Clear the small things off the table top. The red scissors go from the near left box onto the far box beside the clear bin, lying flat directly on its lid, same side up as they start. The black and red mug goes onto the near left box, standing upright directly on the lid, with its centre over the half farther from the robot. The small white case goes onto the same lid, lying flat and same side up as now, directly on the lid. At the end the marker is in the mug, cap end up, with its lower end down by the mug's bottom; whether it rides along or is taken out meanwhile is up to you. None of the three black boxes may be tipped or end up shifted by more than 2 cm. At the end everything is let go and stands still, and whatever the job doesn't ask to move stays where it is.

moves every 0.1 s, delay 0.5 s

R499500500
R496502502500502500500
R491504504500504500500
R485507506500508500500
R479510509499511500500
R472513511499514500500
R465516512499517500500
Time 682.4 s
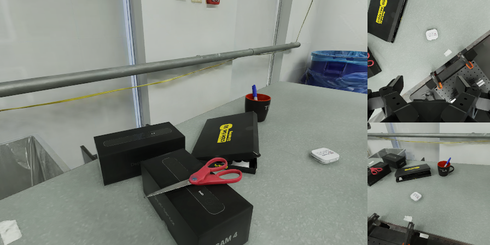C524 R594491348498600501599502512085

R458520512499519500500
R452524511499522500500
R446529510499524499500
R441533507499526499500
R437538504499527499500
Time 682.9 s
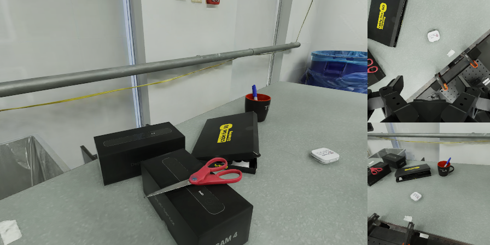C524 R589494351498600501600502502085

R433542500499528499500
R431546496499529500500
R429549491499530500500
R428552486499530499500
R429555481499530499500
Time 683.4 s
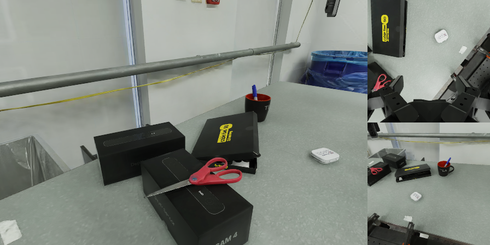C524 R573501354498600501597502478085

R430557477499530499500
R433558473499529499500
R437559469499529499500
R442558466500527499500
R447556465500525499500
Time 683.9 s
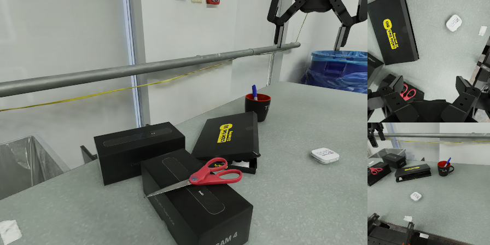C524 R552515352499600500586501449085

R453553465500523499500
R458550466500521499500
R465545468500519499500
R471539471500516500500
R478531476500513500500
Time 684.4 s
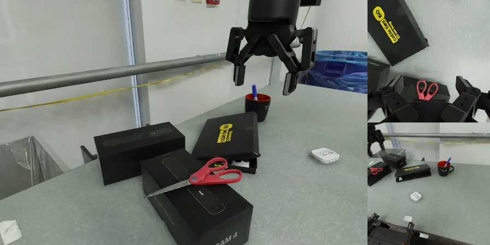C524 R533532344500600500567500426085

R484523482500509500500
R490515488500505500500
R495509493
R498506496
R499503498
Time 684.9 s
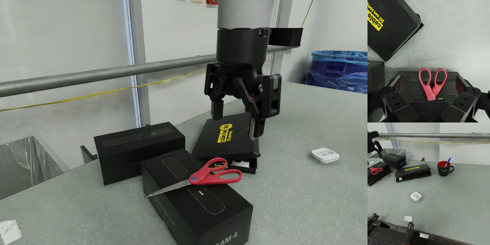C524 R522546335500600500550500414085

R500503498
R500502498
R500502499
hold
hold
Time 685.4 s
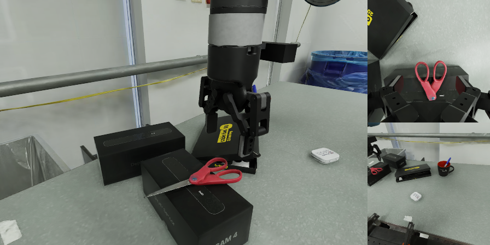C524 R519549333499600500547500412085

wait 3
R501506500
R501512500
R502517500
R502521499
R503521499
R502522499
R502522499
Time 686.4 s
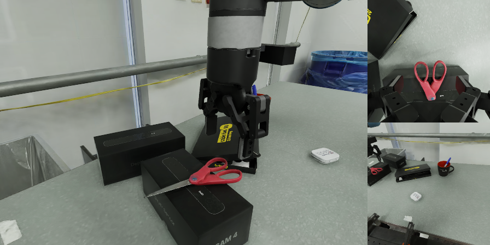C524 R519550332500600500547500412085

R502520500
R502519500
R502518500
R502514500
R502512500
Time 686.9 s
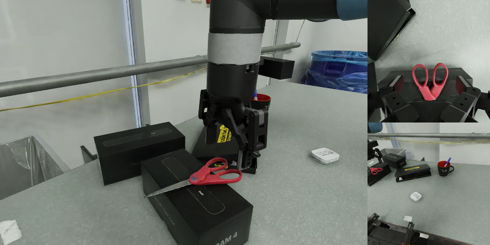C524 R519556332500600500547500412085

R502510500
R502508500500500499490
R502506500500500499490
R502503500500500499484
R502501500500500500484
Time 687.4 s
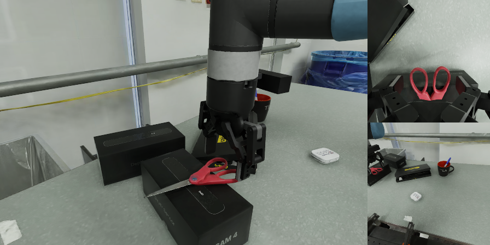C524 R519561332500600500547500412085

R501500499500500500482
R501499499500500500486
R501498500500500500460
R501497500500500500460
R501495500500500500460
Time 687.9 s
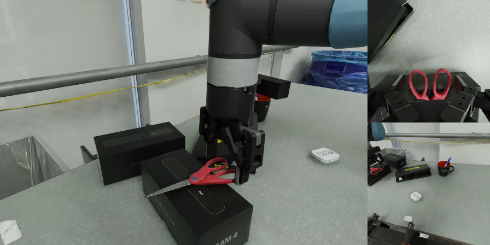C524 R519562332500600500547500412075

R501493500500500500460
R501488500500500500460
R500482500
R499477500
R499476501
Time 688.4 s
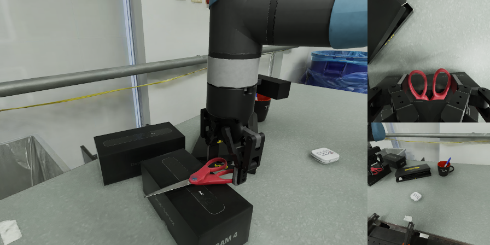C524 R519562332500600500547500412067

R499480501
R499485501
R499490501
R499493501
R499495501
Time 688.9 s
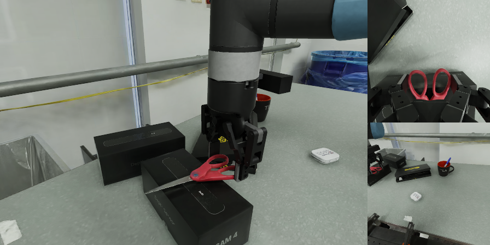C524 R520558332501600500547500412067

R499497501
hold
hold
hold
hold
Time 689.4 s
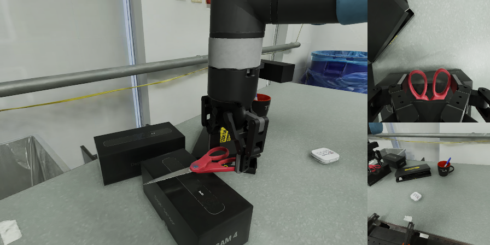C524 R520556332500600500547500412067

hold
R496501504
R484500517
R467499536
R450499558499501500490
R437500577
R430502591499502499490
R431504597
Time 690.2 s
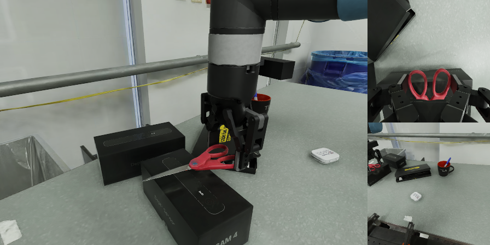C524 R519555333500600500547500412067

R437507596
R448508586500502499490
R462508567
R477507544
R488506526
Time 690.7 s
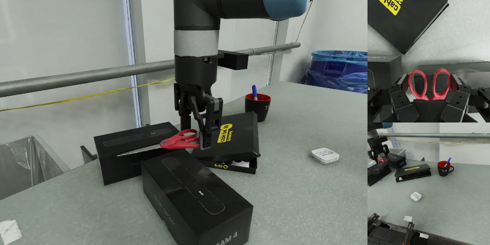C524 R500554356500600500546500411067

R495505513
R498505506
R500504503
R501504501
R501503500
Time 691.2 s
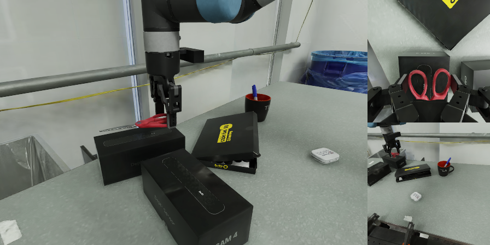C524 R489555374500600500545500411067

hold
hold
hold
hold
R501505498
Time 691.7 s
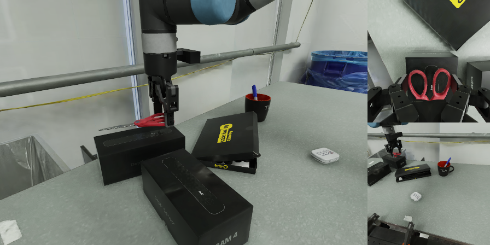C524 R488556376500600500544500410067

R501510498
R501512498
R501514498
R501514498
R500513498
R500511498
R500508499
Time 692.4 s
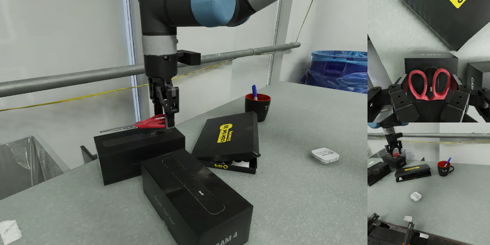C524 R488557376501600500544500410067

R500506499
R500504499500500500518
R500502499500500500518
R500501499500500500518
R500500499500500500518
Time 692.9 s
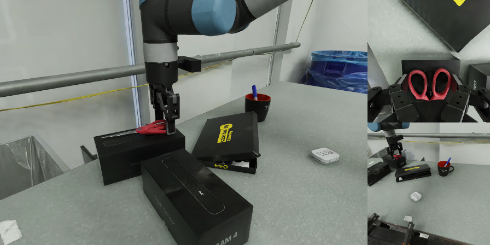C524 R488561376501600500544500410067

R500498499500500500517
R500497499
R500491499
R500485499
R499482499
